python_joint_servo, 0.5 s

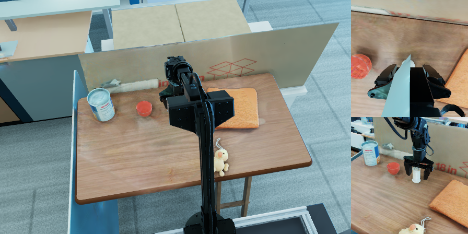R joints 0 31 -2 0 60 -6, 388 0 31, 1 1 -100, 12 -99 -1, 49. Camera -103 80 692, 55 -9 -83, -16 -99 -1
arm.servo_j([0.002, 0.532, -0.027, 0.005, 1.048, -0.113])
arm.gripper.move(0.049)

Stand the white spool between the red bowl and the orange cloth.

arm.servo_j([0.004, 0.424, -0.108, 0.005, 1.223, -0.112])
arm.gripper.move(0.050)
